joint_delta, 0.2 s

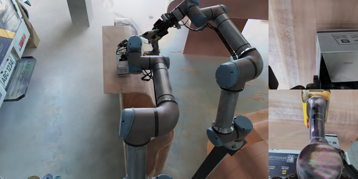R joints 75 -74 62 -87 -41 -77, 694 -141 501, 30 71 -64, -92 39 1, 52. L joints 56 -70 76 -127 -85 -2, 722 14 352, 48 -22 -85, 48 88 5, 4. Camera -133 596 1272, 52 -38 -77, -58 -82 1

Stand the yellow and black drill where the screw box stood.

R500497502501500499459 L505530460512497505496
